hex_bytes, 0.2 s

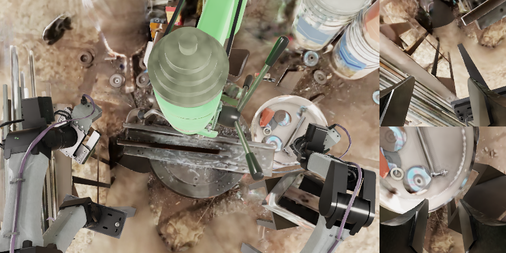R 433 1096 205, 41 84 36, 61 3 -79, 43. L -314 832 177, 26 91 32, 78 0 -63, 75. Camera 965, 0 96 26, 100 0 0

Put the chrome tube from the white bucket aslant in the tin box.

78A7F294689E8136FB859800800800800800800205
